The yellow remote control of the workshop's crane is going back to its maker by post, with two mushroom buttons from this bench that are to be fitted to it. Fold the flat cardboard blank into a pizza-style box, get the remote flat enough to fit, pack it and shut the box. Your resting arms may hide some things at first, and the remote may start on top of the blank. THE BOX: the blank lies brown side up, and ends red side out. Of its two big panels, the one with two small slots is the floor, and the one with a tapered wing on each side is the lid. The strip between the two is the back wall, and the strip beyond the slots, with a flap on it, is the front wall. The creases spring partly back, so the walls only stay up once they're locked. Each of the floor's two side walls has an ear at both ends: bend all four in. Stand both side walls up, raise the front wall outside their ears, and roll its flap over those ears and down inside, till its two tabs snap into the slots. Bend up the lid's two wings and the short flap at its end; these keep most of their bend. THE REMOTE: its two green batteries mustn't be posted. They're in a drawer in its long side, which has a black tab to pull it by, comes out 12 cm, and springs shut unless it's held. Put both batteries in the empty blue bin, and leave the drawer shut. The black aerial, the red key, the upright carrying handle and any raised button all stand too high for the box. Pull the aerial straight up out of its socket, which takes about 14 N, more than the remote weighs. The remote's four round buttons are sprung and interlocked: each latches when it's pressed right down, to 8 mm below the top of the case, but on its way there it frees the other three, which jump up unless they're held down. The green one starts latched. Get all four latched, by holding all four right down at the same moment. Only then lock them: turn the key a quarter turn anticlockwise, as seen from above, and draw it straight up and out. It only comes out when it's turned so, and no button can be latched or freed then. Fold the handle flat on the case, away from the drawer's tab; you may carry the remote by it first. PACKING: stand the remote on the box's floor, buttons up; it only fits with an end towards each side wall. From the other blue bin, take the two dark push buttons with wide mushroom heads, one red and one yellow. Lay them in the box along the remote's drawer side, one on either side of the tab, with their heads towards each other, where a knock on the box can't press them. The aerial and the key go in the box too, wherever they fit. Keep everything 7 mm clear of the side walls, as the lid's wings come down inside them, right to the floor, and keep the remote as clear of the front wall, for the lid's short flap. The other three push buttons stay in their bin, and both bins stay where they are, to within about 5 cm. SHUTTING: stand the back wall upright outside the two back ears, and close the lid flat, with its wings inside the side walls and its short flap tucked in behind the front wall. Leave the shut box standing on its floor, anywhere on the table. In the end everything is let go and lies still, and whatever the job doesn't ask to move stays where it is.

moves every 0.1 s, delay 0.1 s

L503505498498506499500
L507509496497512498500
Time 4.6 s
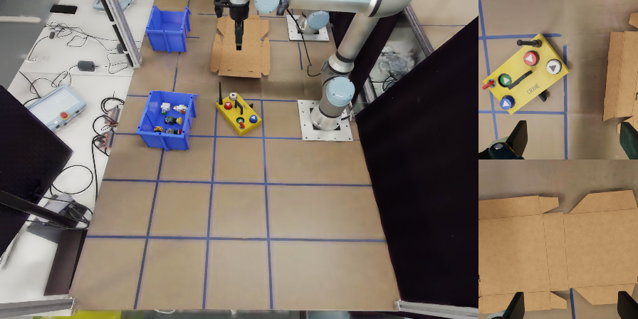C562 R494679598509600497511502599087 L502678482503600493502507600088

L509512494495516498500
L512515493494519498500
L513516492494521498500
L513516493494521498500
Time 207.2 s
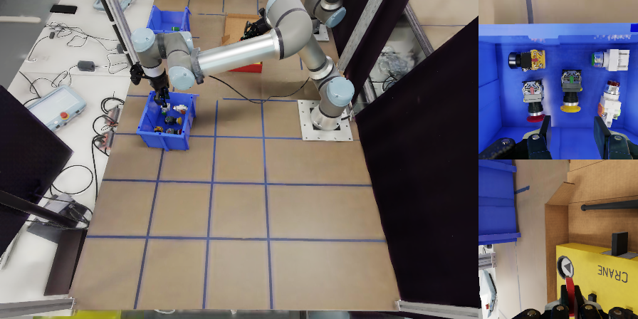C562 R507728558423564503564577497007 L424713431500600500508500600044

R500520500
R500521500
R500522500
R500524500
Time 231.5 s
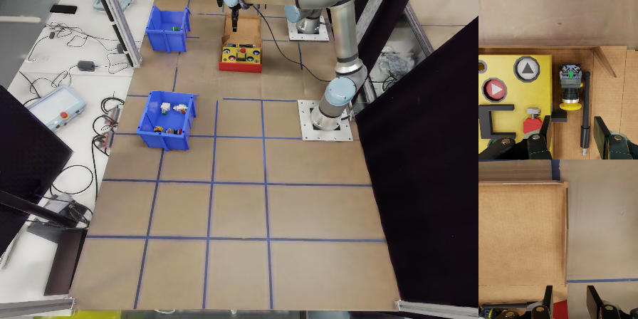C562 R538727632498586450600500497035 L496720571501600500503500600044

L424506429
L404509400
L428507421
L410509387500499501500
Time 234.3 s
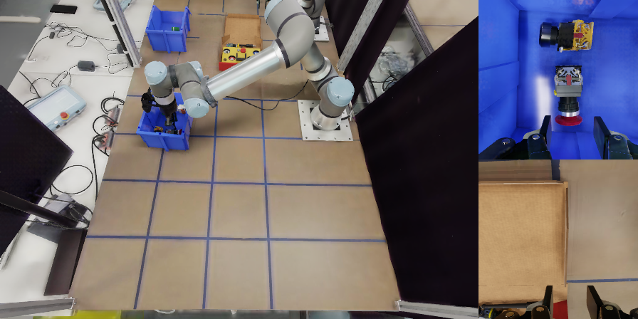C562 R538727632498586450600500497035 L431733415500600501500499600044

L499500502
L500500502
L500500502
L500500502
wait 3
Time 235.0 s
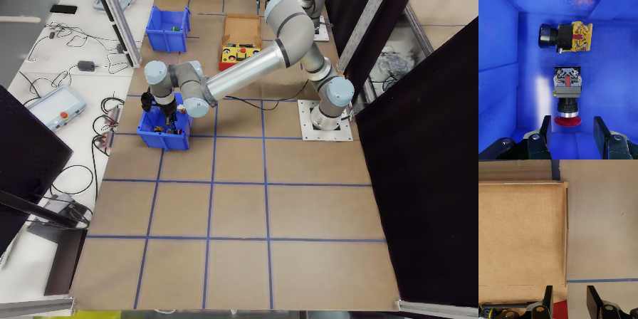C562 R538727632498586450600500497035 L431733416500600500500500600044

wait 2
L501506499
L501512498
L500518498
L501523497
L500524497
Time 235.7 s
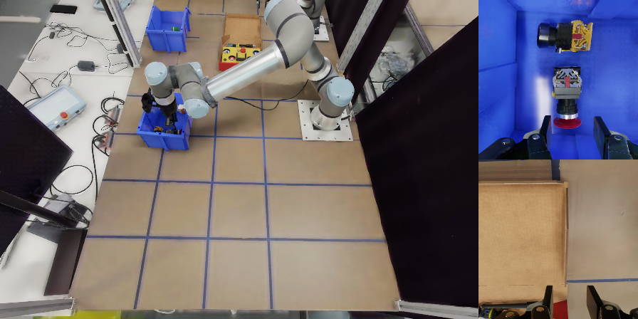C562 R538727632498586450600500497035 L431735416500600501500499600044

L501523497
L501522497
L501521498
L500521498
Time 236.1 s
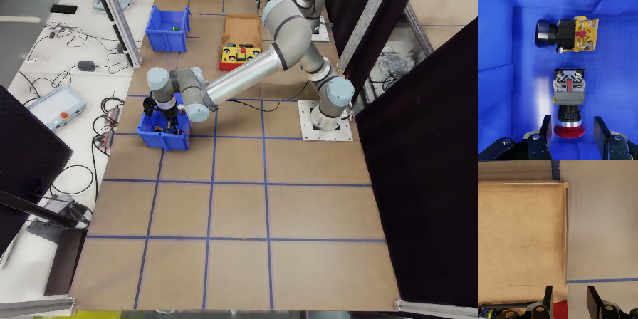C562 R538727632498586450600500497035 L431740415500600501500499600044

L500521499
L500521499
L500521499
L501516499
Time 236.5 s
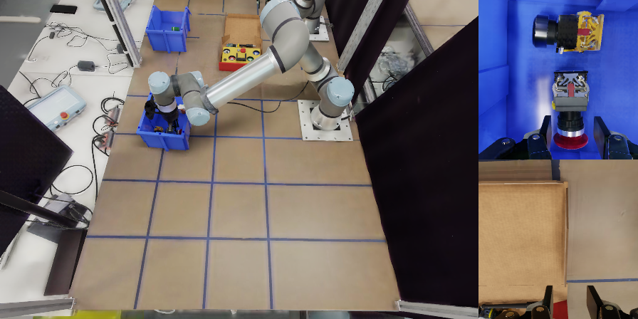C562 R538727632498586450600500497035 L430745415500600501500499600044

L501511499
L501507499
L501504499
L500502499500500500460
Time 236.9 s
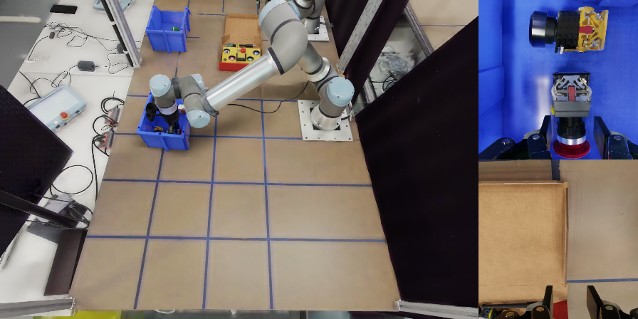C562 R538727632498586450600500497035 L431748415500600501500499600044

L500501499500500500460
L500500499500500500460
hold
L500500500500500500468
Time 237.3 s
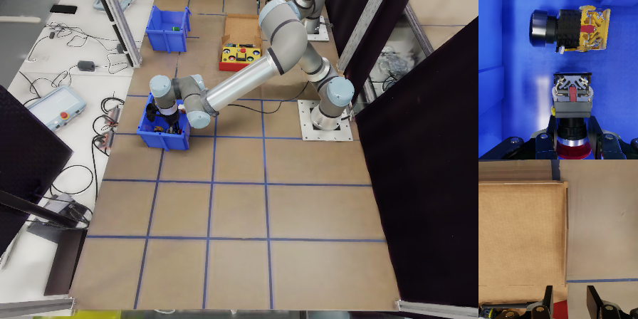C562 R538727632498586450600500497035 L431748415500600501500499600031

L500500500500500500471
L500500500500500500471
L500500500500500500471
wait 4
L500476500
L500452500
L500452500
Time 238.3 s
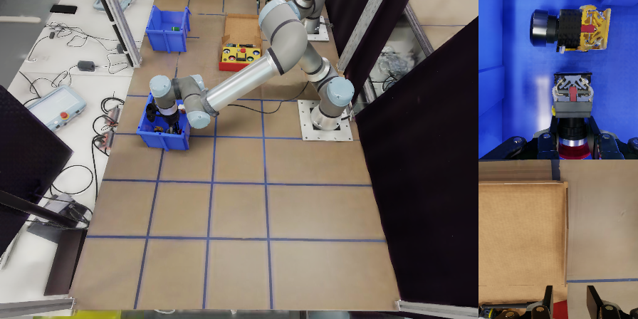C562 R538727632498586450600500497035 L431748415500600501500499600030

L499458500
L499473500
L499485500
L499491500
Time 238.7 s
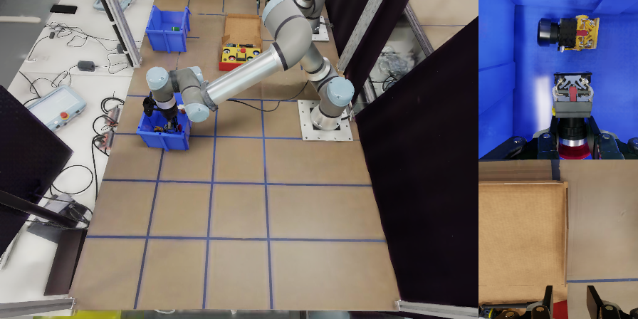C562 R538727632498586450600500497035 L431738415500600501500499600030

L499494500
L499495500
L499497500
hold
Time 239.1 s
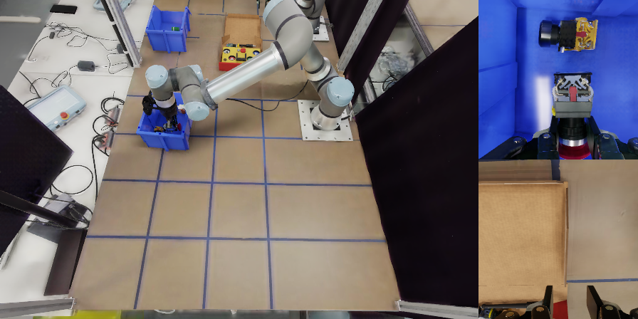C562 R538727632498586450600500497035 L431736415500600501500499600030

hold
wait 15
L500498504500502500490
L500495517500507500490
L499489537499516500490
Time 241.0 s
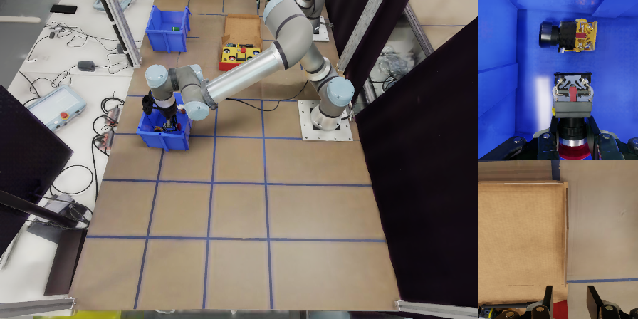C562 R538727632498586450600500497035 L431736415500600501501499600029

L500481560499527500490
L501472583499538500490
L505466604500548500490
L511461620500556500490
